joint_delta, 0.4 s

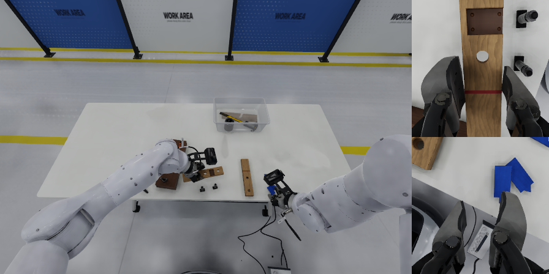R joints 31 -83 -98 -110 53 -2 -32, 393 -263 53, 44 22 -87, 47 -88 1, 34. L joints 28 -63 -20 -74 39 -34 -51, 471 48 70, 11 -45 -88, -97 -23 0, 39. Camera 174 14 808, 56 2 -83, 3 -100 -1

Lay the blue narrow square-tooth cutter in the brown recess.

R506520483517464475524500 L500500500500500500500461
